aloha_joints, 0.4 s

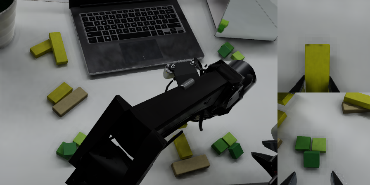R joints 5 61 24 -9 -25 -24, 276 -213 70, 58 46 -67, 62 -78 -1, 41. L joints -50 135 118 -59 -24 -61, 379 -42 43, 40 10 -91, 25 -97 0, 27. Camera -8 200 708, 54 -19 -82, -7 -98 19
[-0.868, 2.359, 2.058, -1.038, -0.424, -1.069, 0.31, 0.079, 1.059, 0.422, -0.156, -0.441, -0.426, 0.47]

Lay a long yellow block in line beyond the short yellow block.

[-0.869, 2.360, 2.056, -1.039, -0.435, -1.076, 0.18, 0.079, 1.060, 0.422, -0.155, -0.441, -0.426, 0.47]
